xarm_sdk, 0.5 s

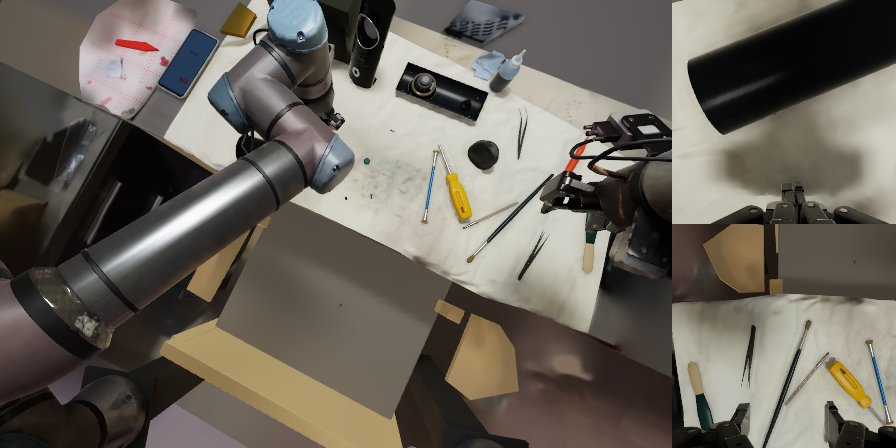R 494 -400 495, 0 0 -100, 31 95 0, 64. L 682 24 303, 0 0 -100, 55 84 0, 3. Camera 380 -100 1000, 11 9 -99, 13 -99 -7
right.set_servo_cartesian([494.1, -399.9, 494.5, -179.9, 0.2, 162.1])
right.set_gripper_position(618)
left.set_servo_cartesian([682.0, 23.6, 302.6, 180.0, -0.1, 146.8])
left.set_gripper_position(31)

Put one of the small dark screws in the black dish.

right.set_servo_cartesian([494.0, -399.8, 494.7, -179.9, 0.2, 162.1])
left.set_servo_cartesian([681.1, 24.3, 328.9, 179.9, -0.4, 146.8])
left.set_gripper_position(2)
